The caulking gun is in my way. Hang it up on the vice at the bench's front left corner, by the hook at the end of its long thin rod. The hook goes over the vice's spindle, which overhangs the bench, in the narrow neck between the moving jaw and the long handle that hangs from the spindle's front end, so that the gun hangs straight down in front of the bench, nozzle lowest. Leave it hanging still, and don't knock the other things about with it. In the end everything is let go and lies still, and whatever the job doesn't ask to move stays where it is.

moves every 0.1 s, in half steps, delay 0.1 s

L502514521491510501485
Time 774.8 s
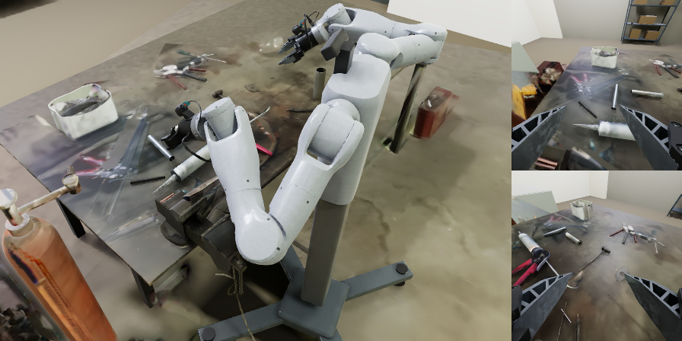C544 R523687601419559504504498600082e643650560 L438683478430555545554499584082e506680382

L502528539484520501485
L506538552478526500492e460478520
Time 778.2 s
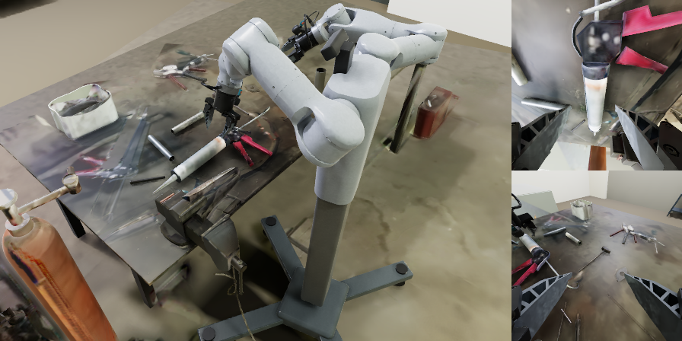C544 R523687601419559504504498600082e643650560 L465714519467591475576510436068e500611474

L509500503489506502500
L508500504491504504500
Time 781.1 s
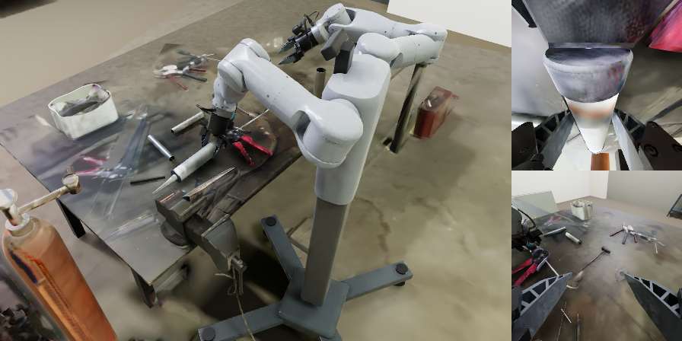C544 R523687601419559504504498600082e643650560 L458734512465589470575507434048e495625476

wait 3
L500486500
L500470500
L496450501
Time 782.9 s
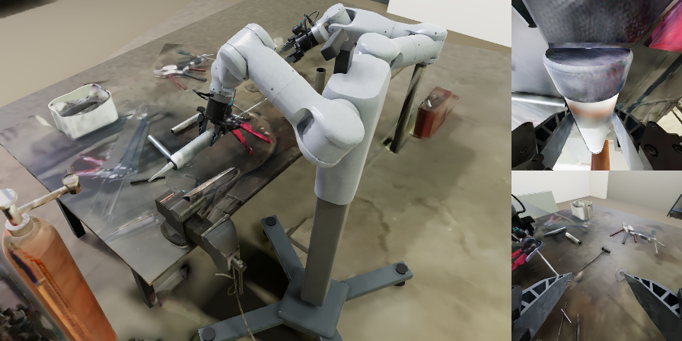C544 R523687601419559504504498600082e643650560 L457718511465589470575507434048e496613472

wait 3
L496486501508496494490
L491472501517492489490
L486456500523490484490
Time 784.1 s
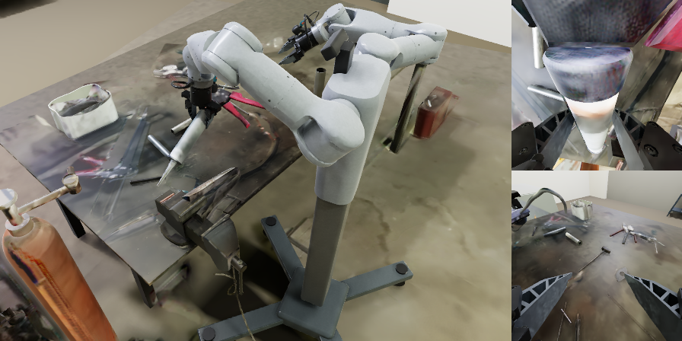C544 R523687601419559504504498600082e643650560 L455699513492600501586508450048e488603448

L517440508534488479490
L522442504533488478490
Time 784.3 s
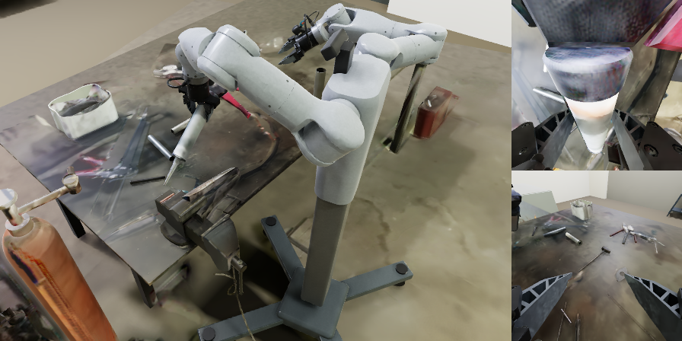C544 R523687601419559504504498600082e643650560 L457693514498599513589507455048e487602440

L524442503530488477490
L530442502530490477490
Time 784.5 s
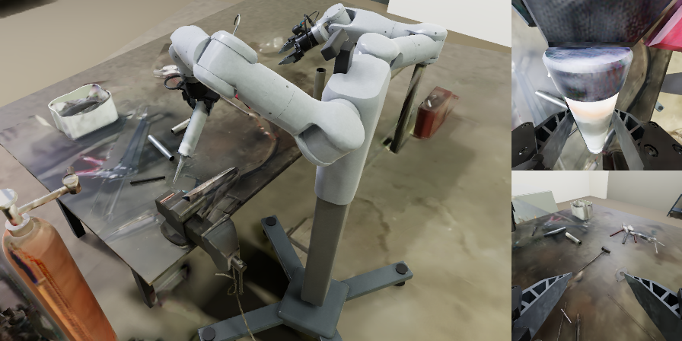C544 R523687601419559504504498600082e643650560 L459687514505597523592504460048e486602432

L532444500532490479490
L534448497532488476490
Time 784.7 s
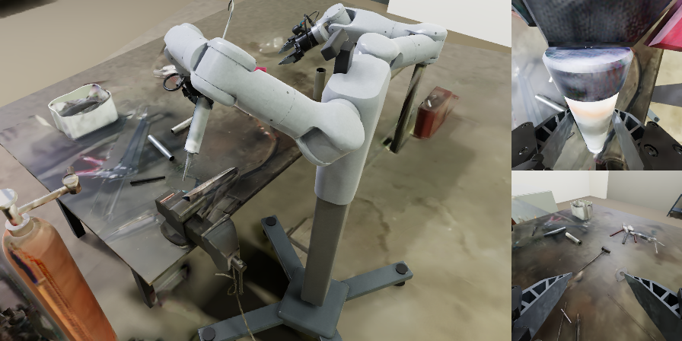C544 R523687601419559504504498600082e643650560 L462682514511593534593501464048e486602424

L536452493532488476490
L538458489532488476490
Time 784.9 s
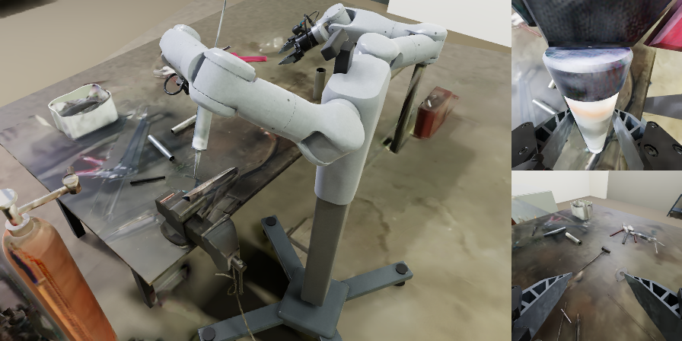C544 R523687601419559504504498600082e643650560 L465677513517588544595497469048e486604416

L541460489532490476490
L543466485529490476490
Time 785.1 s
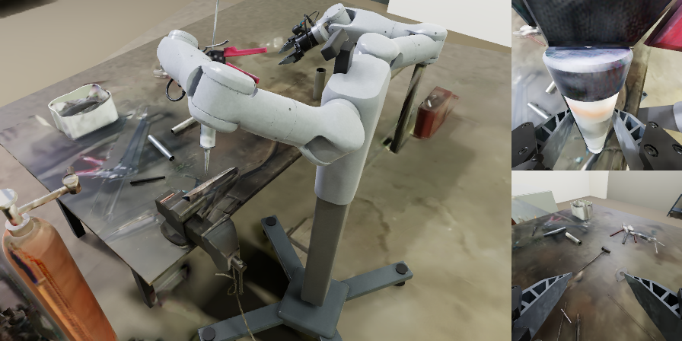C544 R523687601419559504504498600082e643650560 L469674511522581554596492472048e486607408

L544470483529490476490e509552417
L543476478531488474490e514562413
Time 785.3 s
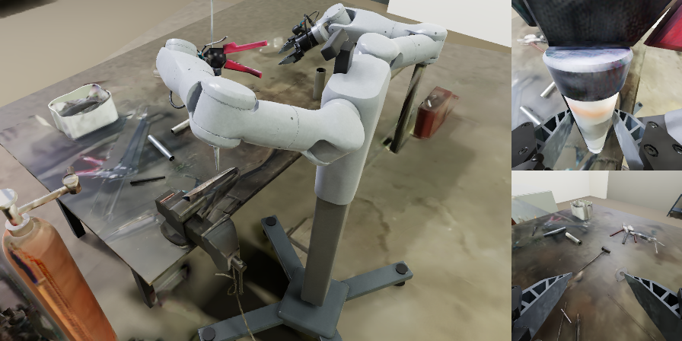C544 R523687601419559504504498600082e643650560 L472671509526574563596488475048e487612399

L545480474532488472490
L547488469530488473490
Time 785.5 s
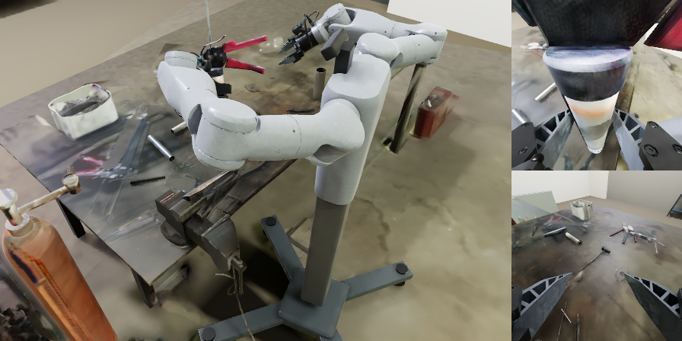C544 R523687601419559504504498600082e643650560 L476669507529564571596481478048e489617391

L546492464528486474490
L548502456527486472490
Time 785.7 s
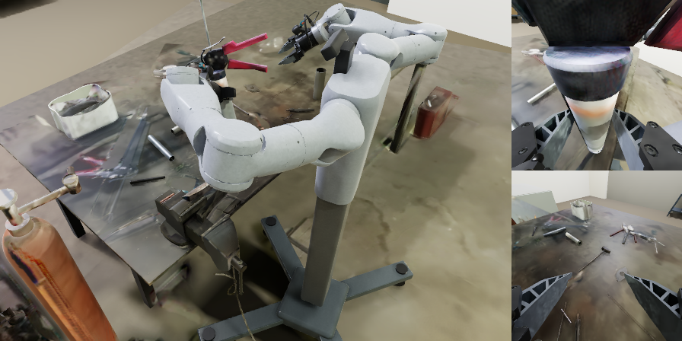C544 R523687601419559504504498600082e643650560 L480668503530554579595475481048e493624383

L547506452527486472490
L544512447527482472490
